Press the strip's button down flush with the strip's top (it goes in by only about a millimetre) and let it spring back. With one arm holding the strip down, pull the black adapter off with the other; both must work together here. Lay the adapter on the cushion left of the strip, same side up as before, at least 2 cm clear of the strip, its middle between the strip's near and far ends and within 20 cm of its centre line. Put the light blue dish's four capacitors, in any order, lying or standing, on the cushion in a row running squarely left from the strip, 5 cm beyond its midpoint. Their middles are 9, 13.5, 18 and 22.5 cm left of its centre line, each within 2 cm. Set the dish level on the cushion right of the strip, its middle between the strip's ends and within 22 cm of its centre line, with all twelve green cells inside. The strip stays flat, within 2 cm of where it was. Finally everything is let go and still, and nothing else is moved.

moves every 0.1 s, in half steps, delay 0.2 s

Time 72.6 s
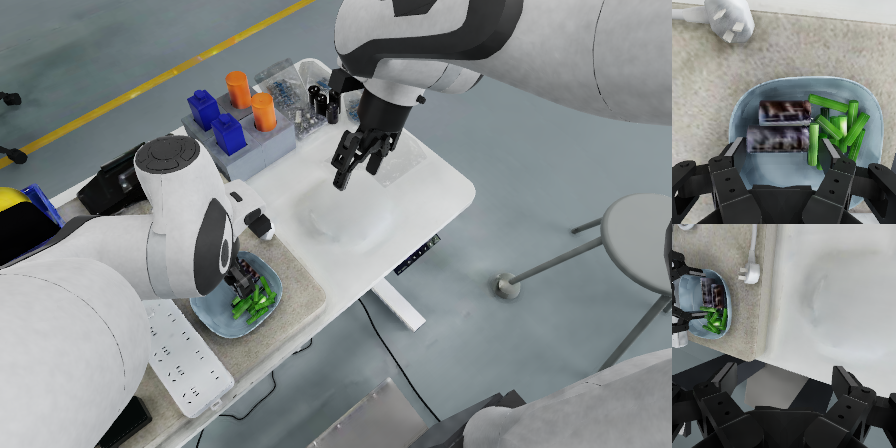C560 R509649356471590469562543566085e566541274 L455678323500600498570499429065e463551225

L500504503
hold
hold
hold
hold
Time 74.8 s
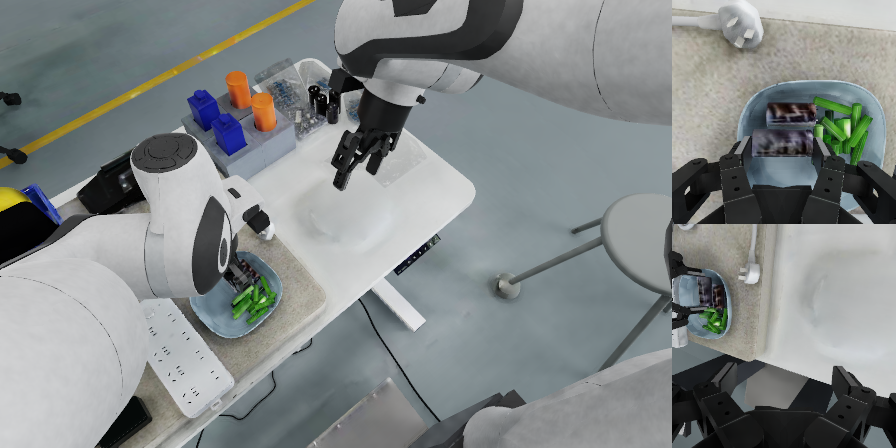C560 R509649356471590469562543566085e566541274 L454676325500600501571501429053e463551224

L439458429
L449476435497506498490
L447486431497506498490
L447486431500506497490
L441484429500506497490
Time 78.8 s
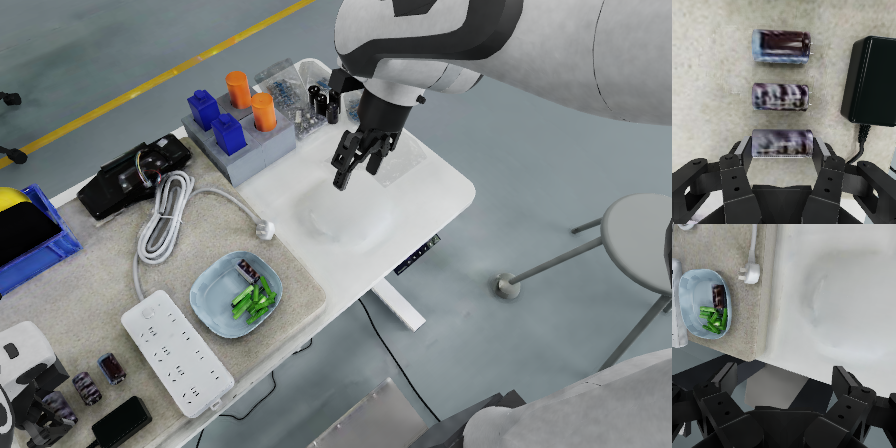C560 R509649356471590469562543566085e566541274 L395679270499600500571500429053e456543202

L495502503
L495502503
L498502503
L499502504
L499500504
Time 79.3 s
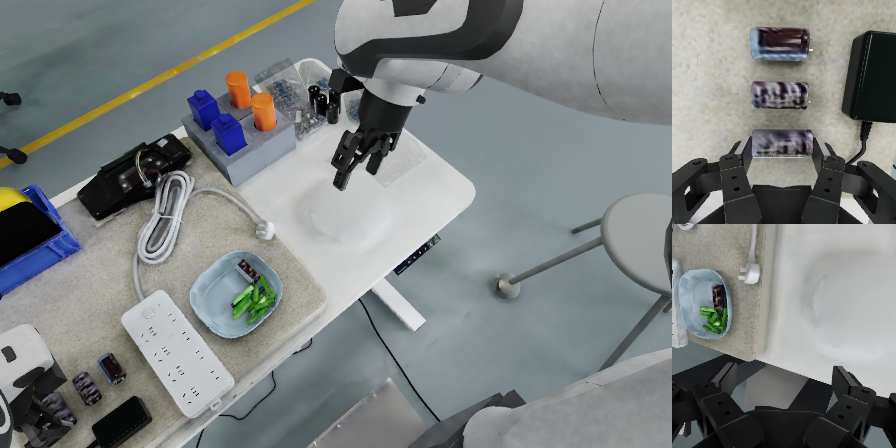C560 R509649356471590469562543566085e566541274 L395680269500600500569500428053e456543202

L499500504
L499500504
hold
hold
hold
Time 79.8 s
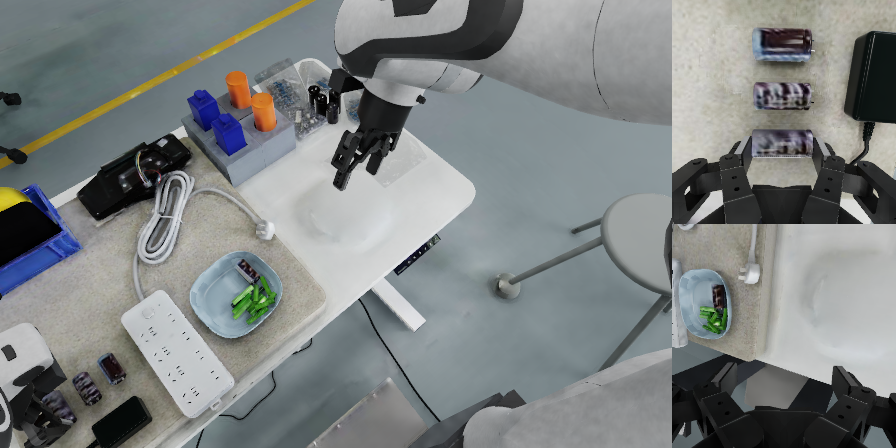C560 R509649356471590469562543566085e566541274 L395680270500600500569500428053e456543203

hold
hold
L501500498498500499515
L501500498498500499515
L501500498498500499515
L501498498498500499509
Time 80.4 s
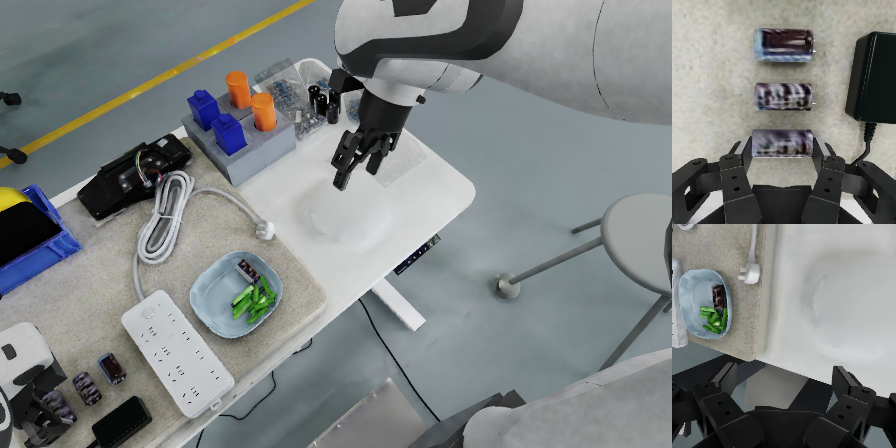C560 R509649356471590469562543566085e566541274 L395680270500600500569500428055e455543203

hold
hold
hold
hold
hold
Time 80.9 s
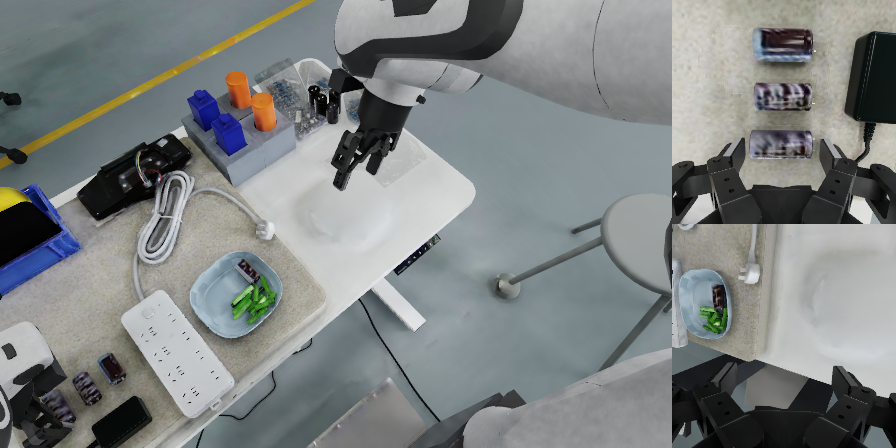C560 R509649356471590469562543566085e566541274 L395680270501600500569499428067e455543203

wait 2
L504476501
L508454503
L522438517502498501490
L538426530502498501490
L560438544503496502491
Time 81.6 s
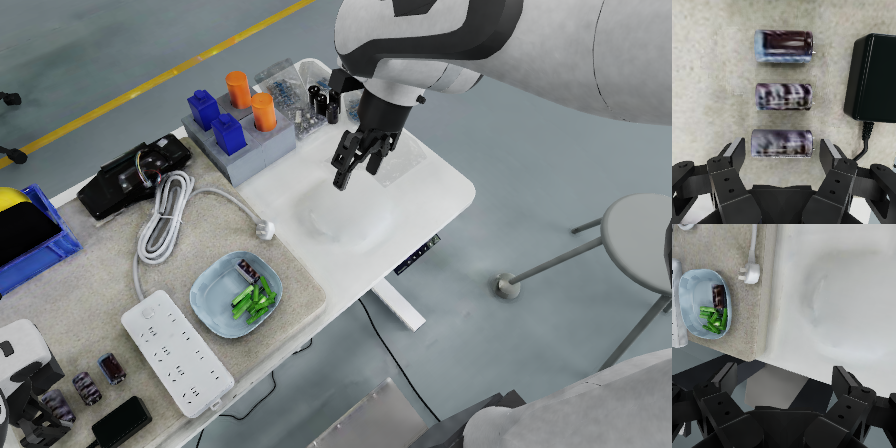C560 R509649356471590469562543566085e566541274 L395678271501600499569498428067e456543203

L575458554
L565476543
L567490545
L568494546
L572494554
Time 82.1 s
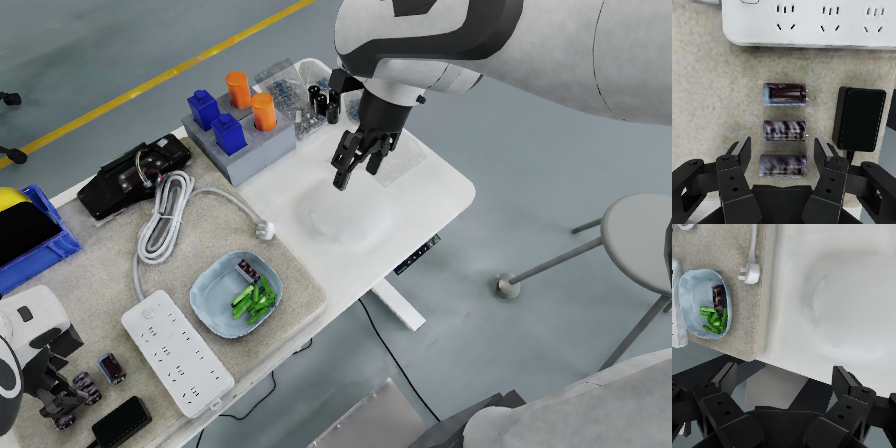C560 R509649356471590469562543566085e566541274 L403670279501600500569500427057e460542200

L558494543
L559496548
L559498551
L567500560
L555502550
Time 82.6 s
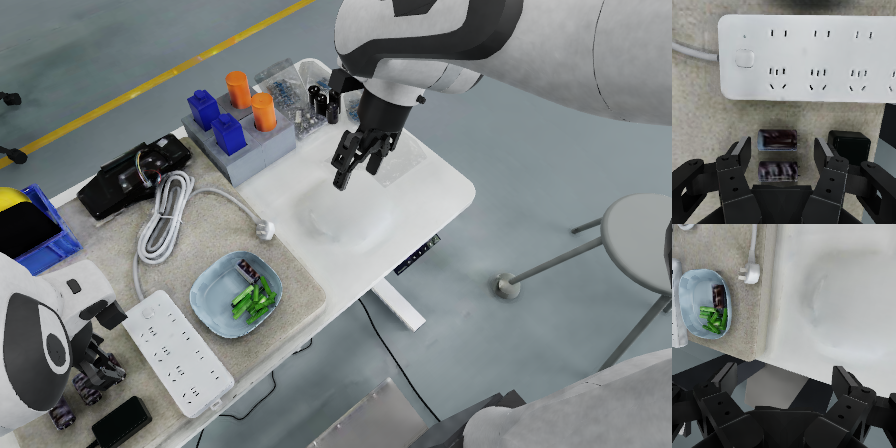C560 R509649356471590469562543566085e566541274 L415669288501600501569500427057e463542201

L557506554
L558506556497494500500
L565506563497494500500
L552506553
L555506556
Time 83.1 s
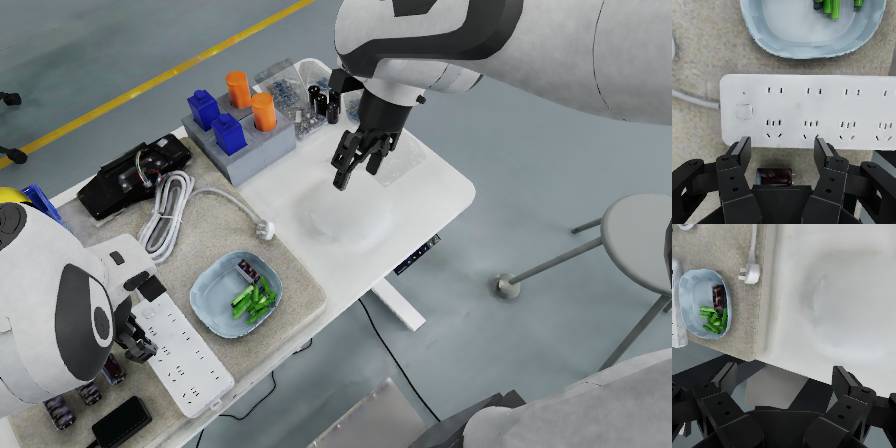C560 R509649356471590469562543566085e566541274 L426669297501600501569500428057e464542204

L557508557
L563506562
L551506552
L551506555499496504500
L552506556498496506500
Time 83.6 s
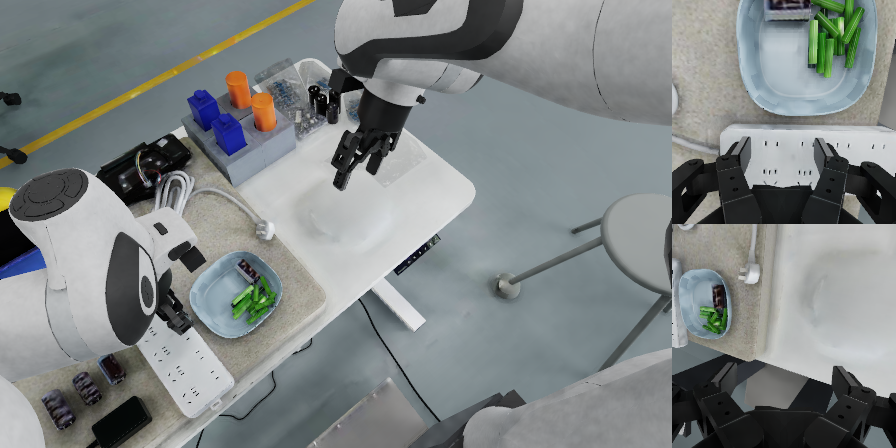C560 R509649356471590469562543566085e566541274 L438669307502600501570499428057e464544209

L559506564498496506500
L546506551498498506500
L545510553498498506500
L539516548498498506500
L535516546498496506500
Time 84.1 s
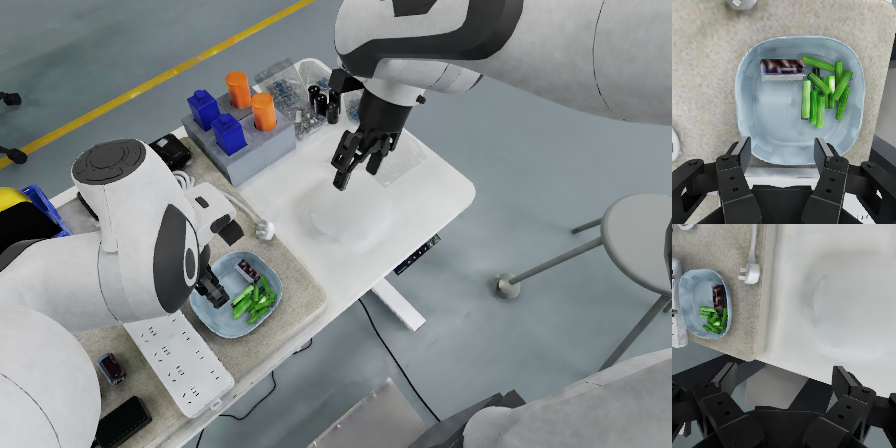C560 R509649356471590469562543566085e566541274 L449669316503600501570499429057e464546215

L534516541498498506500
L526514535498498506500
L519514530499498507500
L513512525499498507500
L511512521499498507500
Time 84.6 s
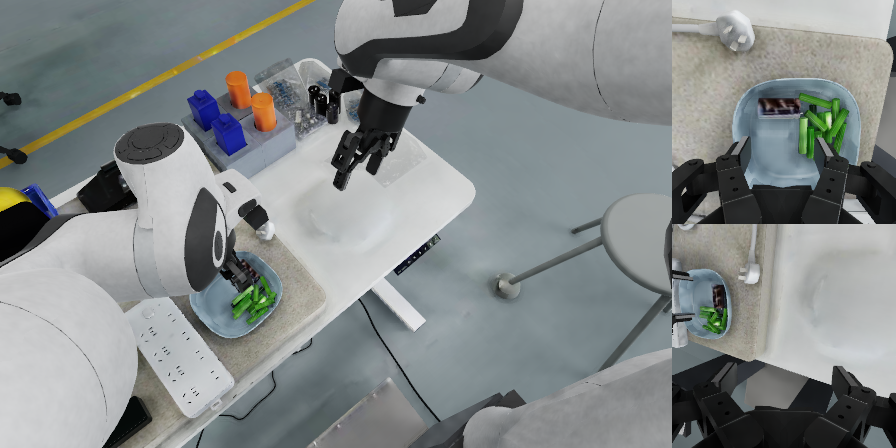C560 R509649356471590469562543566085e566541274 L457671323504600500571498429057e464548220

L510512520499498507500
L511512519499498507500
L511512519499498507500
L511512519499498507500
L506510515499498507500
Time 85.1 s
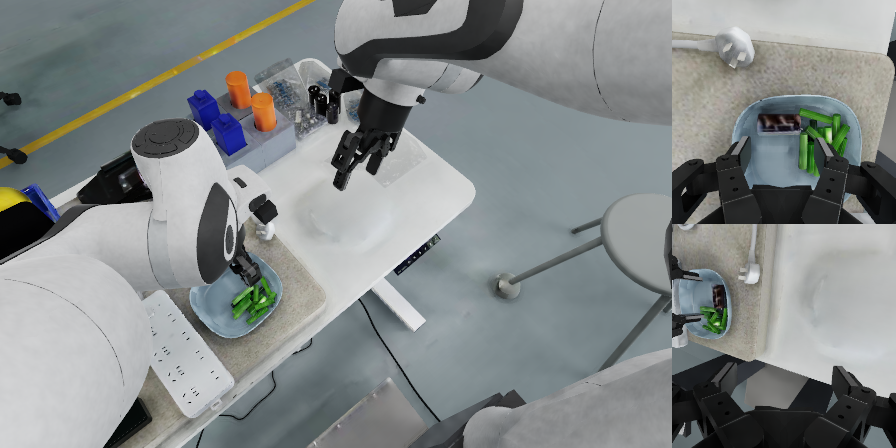C560 R509649356471590469562543566085e566541274 L459672326504600500571498429057e464550223

L501506511499498507500
L498504509499498507500
L497504508499498507500
L497502508499498507500
L495504506499498507500
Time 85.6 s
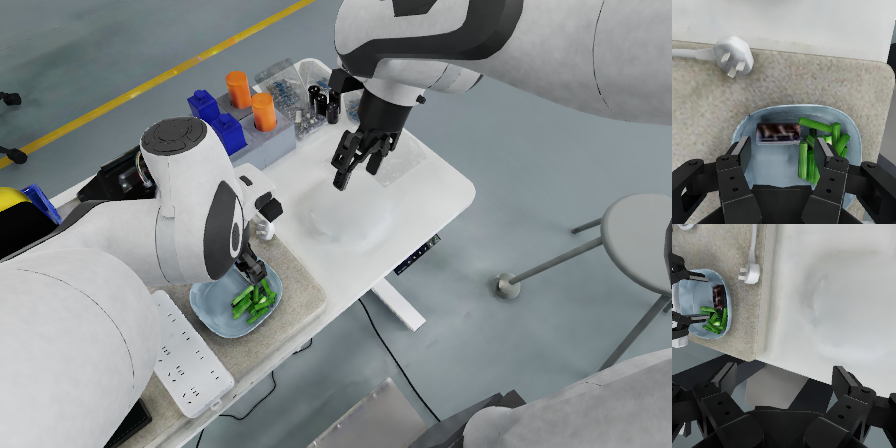C560 R509649356471590469562543566085e566541274 L461673327504600500571497429057e464551225

L498504506499498507500
L499502504
hold
hold
L496500499
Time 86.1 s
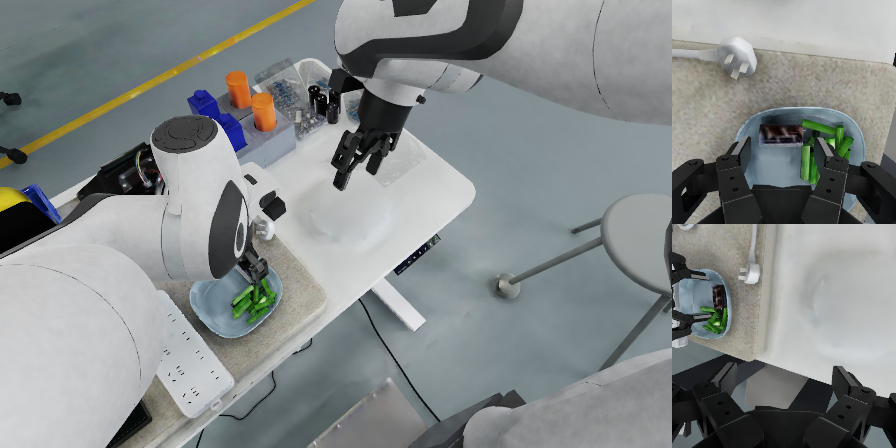C560 R509649356471590469562543566085e566541274 L461674328501600500571499430057e464551225

L497500498
hold
hold
hold
hold
